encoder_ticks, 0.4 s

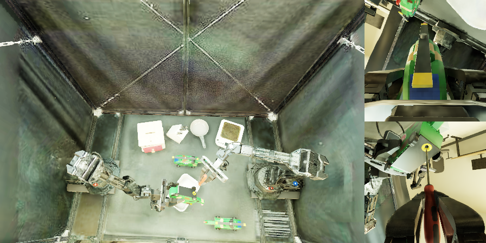R joints -19 -14 37 74 60 84, -55 -88 264, -67 61 -43, -71 -69 12, 13. L joints -22 10 48 -26 -56 167, -104 0 180, -2 -99 -10, 90 3 -44, 52. Camera -216 -3 1244, 43 1 -90, 3 -100 0
1830,1884,2466,2887,2726,3006,13,1800,2163,2599,1752,1413,3945,52

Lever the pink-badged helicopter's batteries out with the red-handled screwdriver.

1829,1886,2465,2891,2726,3000,0,1800,2163,2599,1752,1413,3945,11
